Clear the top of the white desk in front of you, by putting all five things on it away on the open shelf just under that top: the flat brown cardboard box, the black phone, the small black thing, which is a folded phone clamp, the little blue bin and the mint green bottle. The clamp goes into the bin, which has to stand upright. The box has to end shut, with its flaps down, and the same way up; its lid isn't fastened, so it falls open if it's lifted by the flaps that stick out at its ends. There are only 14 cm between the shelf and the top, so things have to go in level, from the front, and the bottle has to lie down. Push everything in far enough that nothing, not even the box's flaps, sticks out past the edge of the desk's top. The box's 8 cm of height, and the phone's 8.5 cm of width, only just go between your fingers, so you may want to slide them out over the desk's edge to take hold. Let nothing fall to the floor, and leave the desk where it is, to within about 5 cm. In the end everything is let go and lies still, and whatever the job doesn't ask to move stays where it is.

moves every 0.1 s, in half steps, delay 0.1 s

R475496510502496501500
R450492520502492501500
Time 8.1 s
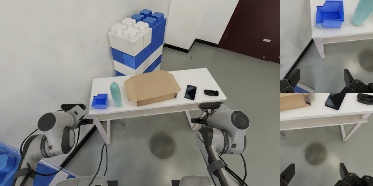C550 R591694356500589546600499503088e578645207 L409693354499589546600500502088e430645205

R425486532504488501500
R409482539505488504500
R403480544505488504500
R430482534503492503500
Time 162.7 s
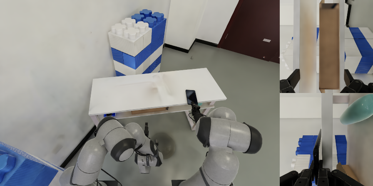C550 R606734419487500599500600500011e582628307 L509762384506500600500600500088e469648311

R499500496
R499500496
R499500496
R499500496
R499500496
R499500496
R499500496
R500494494
R501486492
R500464487
R500442481
R500444483
R497446486
R495456492506498500490
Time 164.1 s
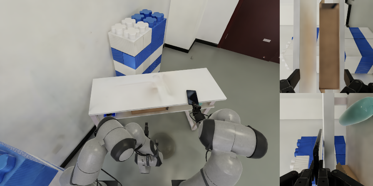C550 R607732418489503599500600497011e583626303 L509762384506500600500600500088e469648311

R491468495507496498490
R492474497505496498490
R492476499505496498490
R494476500505498498490
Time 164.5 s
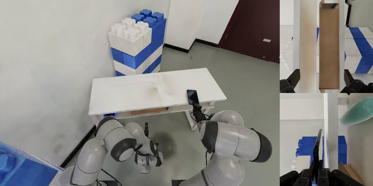C550 R606730417488502599499600497011e583624300 L509762384506500600500600500088e469648311

R496480501
R496486499
R496494499
hold
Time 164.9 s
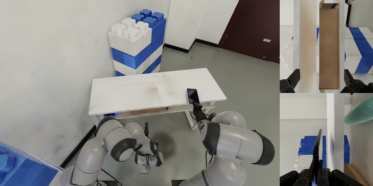C550 R606727417488500599499600499011e584624298 L509762384506500600500600500088e469648311

R498504499
R499504502
hold
hold
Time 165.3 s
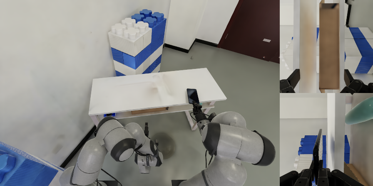C550 R606727416487500599500600500011e584623297 L509762384506500600500600500088e469648311

R503502503
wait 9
R507502475500496500490
R515502446500492500490
R519500418502486501490
R524498398501486503490
R524490387502486505490
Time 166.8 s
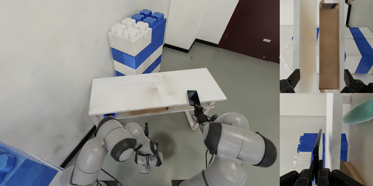C550 R608729411483501599502600499011e585623297 L509762384506500600500600500088e469648311

R513484407502490507490
R507478409504488508490
R504476406504486508490
R507478398504484508490
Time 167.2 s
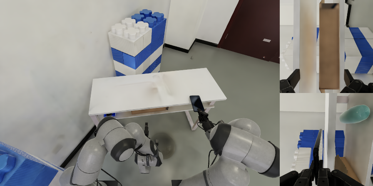C550 R612730399478502597503600498011e589622292 L509762384506500600500600500088e469648311

R508478414504490508490
R510490414504490508490
R505502415504488508490
R503508422502488507490
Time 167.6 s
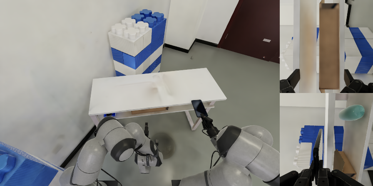C550 R615730387472502596503600499011e593621288 L509762384506500600500600500088e469648311

R503538439502492507490
R500564458501494504490
R493584472499494504490
R490606481497494501490
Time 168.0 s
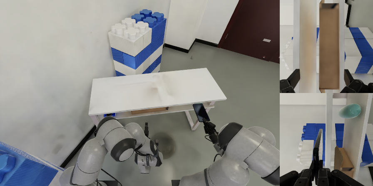C550 R616733378469499595501600501011e595624293 L509762384506500600500600500088e469648311

R495614492
R500618500
R502596501e543588609
R502594507e545590593
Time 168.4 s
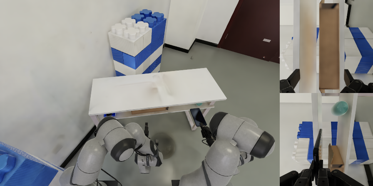C550 R615747376468500595501600500011e598634312 L509762384506500600500600500088e469648311

R502590513
R504582518
R495576538
R486568557
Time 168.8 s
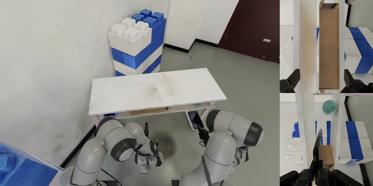C550 R615760378467502594502600499011e602645324 L509762384506500600500600500088e469648311

R484550556
R477532568
R475520576
R474514584
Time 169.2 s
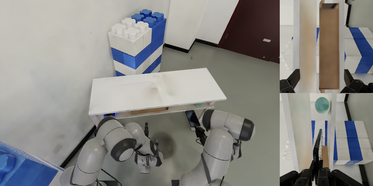C550 R612767387467500594502600500011e603653330 L509762384506500600500600500088e469648311

R469512591e485500505
R468512595496500505490e483500505
R468512593495500507490
R472512594495500507490
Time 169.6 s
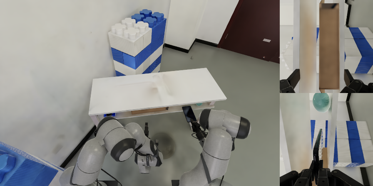C550 R607769399467499594503600502011e600654332 L509762384506500600500600500088e469648311

R475512593495500507490
R479514582495502507490
R482518572495502507490
R489522560495502507490
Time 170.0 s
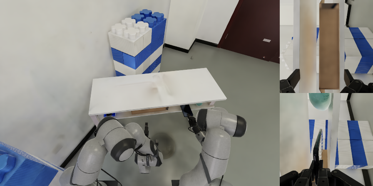C550 R604769412466499594503600502011e597655334 L509762384506500600500600500088e469648311

R492522550495502507490
R496520539495502507490
R498520533495502507490
R499520527495502507490
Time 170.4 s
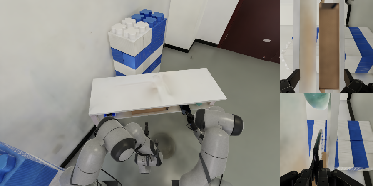C550 R602771419466499594503600502011e595657336 L509762384506500600500600500088e469648311

R497522525495502507490
R498520523495500507490
R498524516495500507490
R498526512495502507490
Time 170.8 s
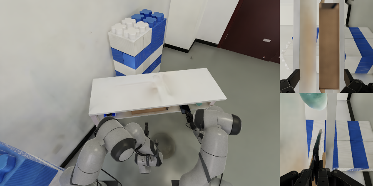C550 R602773422466499594503600502011e595660337 L509762384506500600500600500088e469648311

R499526508495502507490
R498520506495502507490
R498512506495502507490
R500506506496502505490
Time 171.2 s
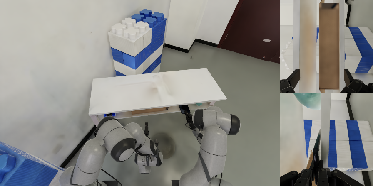C550 R602776423466499594502600502011e595662338 L509762384506500600500600500088e469648311

R501506504496502505490
R501506504496502505490
R499506504496502505490
R499506502
R502506501
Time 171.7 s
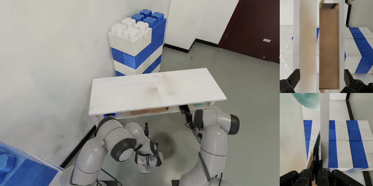C550 R602776423467499594501600501011e595662338 L509762384506500600500600500088e469648311

R503506499
R503506497
R503506497
R503504497
R503504497
R501504496
R501504496
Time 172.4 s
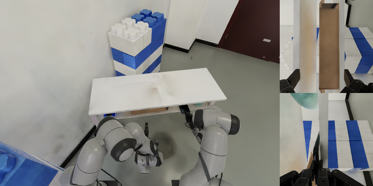C550 R602776424467499594500600501011e596662338 L509762384506500600500600500088e469648311

R499504496
R499504496
R499504497498500499540
R499504497498500499540
R498502499498500499540
R497490503502498501540
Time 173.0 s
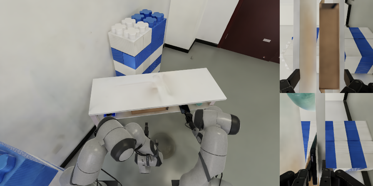C550 R602777423468502595501600499026e596662338 L509762384506500600500600500088e469648311

R494486511504502501540
R494486517504504501540
R492488533506516502531
R493492549506526500522
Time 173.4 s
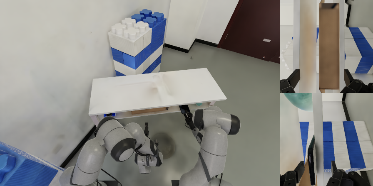C550 R602778424469503595500600497062e595662338 L509762384506500600500600500088e469648311

R490492558506526500513
R487492559505524498500e504502499
R490490558506516496500e513504498
R496488558506510494500
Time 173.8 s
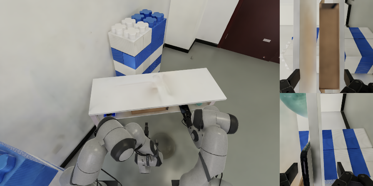C550 R600780431481502598497600497080e594662339 L509762384506500600500600500088e469648311

R506484543506506494500
R507486539506504494500
R502490535506502494500e529508496
R498492535506502494500e533510497
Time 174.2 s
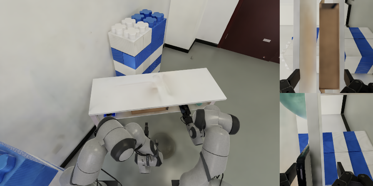C550 R600779436484502599497600497080e596662338 L509762384506500600500600500088e469648311

R498492529506500494500
R497494526506498494500
R493496525506498494500
R488496528506496494500e523516500
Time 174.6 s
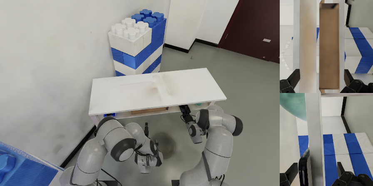C550 R601778439486502599497600497080e600663337 L509762384506500600500600500088e469648311

R487496529505496493500e528516499
R490496528506496494500
R494496521507496492500
R495498515507496492500
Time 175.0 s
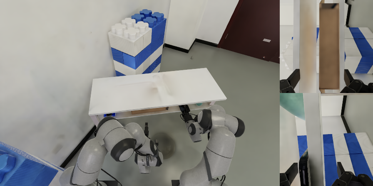C550 R601778442486502599497600497080e602663337 L509762384506500600500600500088e469648311

R490500509506496494500
R488498509505496493500
R488498509505496493500
R491496507506496496500
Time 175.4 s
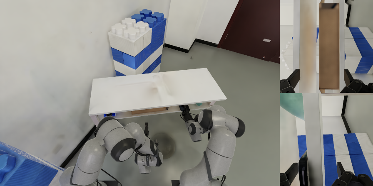C550 R600778443486502599498600498080e603664337 L509762384506500600500600500088e469648311

R496498505
hold
hold
R501496498
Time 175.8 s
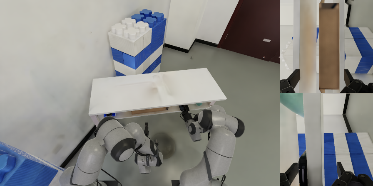C550 R600778444484501599500600499080e603665337 L509762384506500600500600500088e469648311

R501496498
R501496498
hold
hold
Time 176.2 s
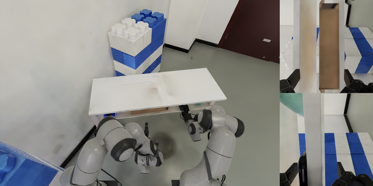C550 R599778444484500599500600500080e603665338 L509762384506500600500600500088e469648311

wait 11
R502498482498500499509
R504498465498500499509
R509496440500500500506
R512492421e531472473
R516488408e538468467
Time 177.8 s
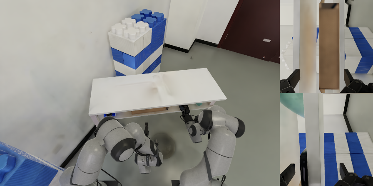C550 R600779439484500599499600500088e604665337 L509762384506500600500600500088e469648311

R518486402
R523482402
R522480404
R527480408
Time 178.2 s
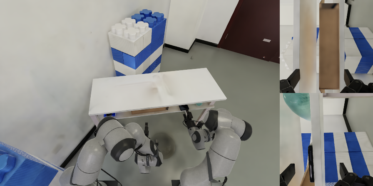C550 R603779426484500599498600500088e609662333 L509762384506500600500600500088e469648311

R531478415
R530480428
R521482452
R516484463
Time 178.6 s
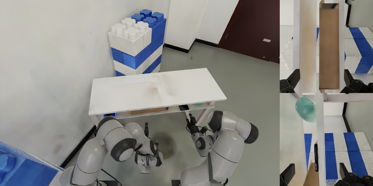C550 R608778413484500599498600500088e613659330 L509762384506500600500600500088e469648311

R513484471
R512486472
R514488473
R515488476
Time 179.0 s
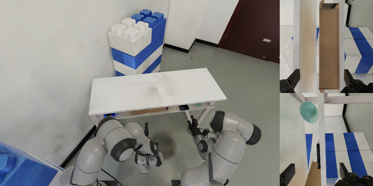C550 R609777409484500599498600500088e614658329 L509762384506500600500600500088e469648311

R514488479
R515488482
R513488481
R512490483
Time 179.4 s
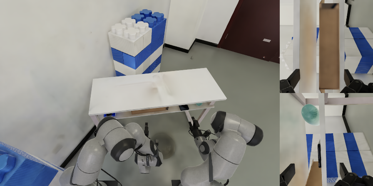C550 R611777405484500599498600500088e615657328 L509762384506500600500600500088e469648311

R510490489
R508492495
R505492498
R504492499
